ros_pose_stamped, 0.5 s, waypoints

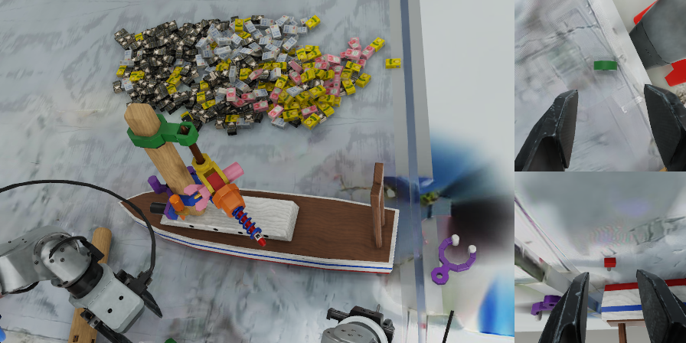R 224 -169 15, 50 -10 -86, 24 97 2, 33. L 187 138 41, -25 -42 -87, -87 50 1, 45. Camera 0 -198 717, 53 25 -81, 14 -97 -21
right_pose: {position: {x: 0.2245, y: -0.1692, z: 0.0152}, orientation: {x: 0.117, y: 0.957, z: -0.022, w: 0.264}}
right_gripper: {position: 0.0326}
left_pose: {position: {x: 0.1873, y: 0.1384, z: 0.0414}, orientation: {x: 0.487, y: -0.836, z: 0.121, w: 0.220}}
left_gripper: {position: 0.0452}

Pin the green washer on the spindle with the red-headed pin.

right_pose: {position: {x: 0.2357, y: -0.1726, z: -0.0015}, orientation: {x: 0.119, y: 0.957, z: -0.024, w: 0.264}}
right_gripper: {position: 0.0338}
left_pose: {position: {x: 0.1875, y: 0.1383, z: 0.0415}, orientation: {x: 0.486, y: -0.837, z: 0.122, w: 0.219}}
left_gripper: {position: 0.0464}
